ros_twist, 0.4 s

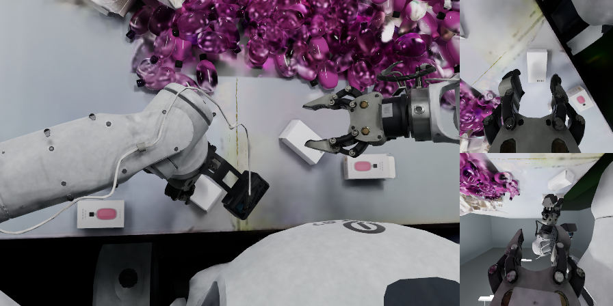R 274 -72 195, 0 79 -62, -100 0 0, 56. L 195 89 73, -21 -28 -94, -79 61 0, 56. Camera 153 197 857, 11 -21 -97, -2 -98 21

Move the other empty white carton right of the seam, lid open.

right_twist: {linear: {x: -0.001, y: 0.000, z: 0.000}, angular: {x: 0.00, y: 0.00, z: 0.00}}
right_gripper: {position: 0.056}
left_twist: {linear: {x: -0.003, y: 0.000, z: 0.001}, angular: {x: 0.01, y: 0.02, z: -0.02}}
left_gripper: {position: 0.056}
